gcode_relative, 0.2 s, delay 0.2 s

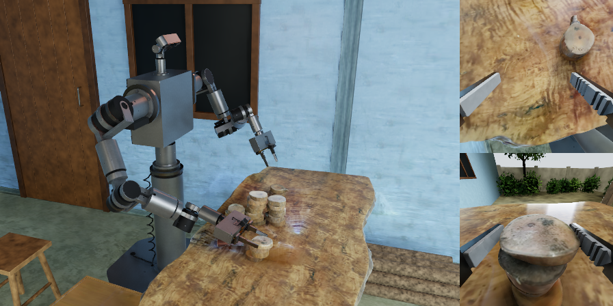R 608 -437 79, 97 -15 -21, -16 -99 0, 71. L 475 237 117, 48 -16 -86, -31 -95 0, 78. Camera 946 -1678 880, -32 88 -34, 94 34 0

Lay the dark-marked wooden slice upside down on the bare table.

T1 G91 G1 X-11.9 Y11.0 Z17.0 A3.8 B-0.2 C0.4 S49.8
